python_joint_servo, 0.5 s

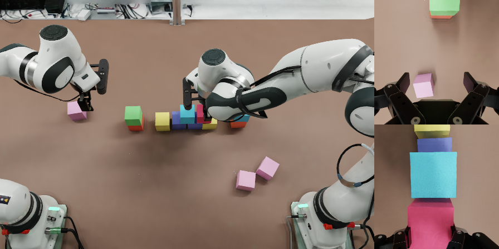R joints 19 17 28 -125 -13 139 -34, 375 -112 108, 0 0 -100, 100 2 0, 53. L joints -11 -14 -18 -145 -4 132 64, 387 324 197, 0 2 -100, -100 -1 0, 88. Camera -147 -18 1094, 43 -2 -90, -2 -100 1
right.servo_j([0.339, 0.296, 0.497, -2.179, -0.229, 2.433, -0.596])
right.gripper.move(0.053)
left.servo_j([-0.191, -0.239, -0.315, -2.533, -0.072, 2.298, 1.111])
left.gripper.move(0.088)

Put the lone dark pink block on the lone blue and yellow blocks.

right.servo_j([0.343, 0.331, 0.498, -2.146, -0.255, 2.431, -0.567])
right.gripper.move(0.013)
left.servo_j([-0.191, -0.270, -0.312, -2.553, -0.097, 2.298, 1.132])
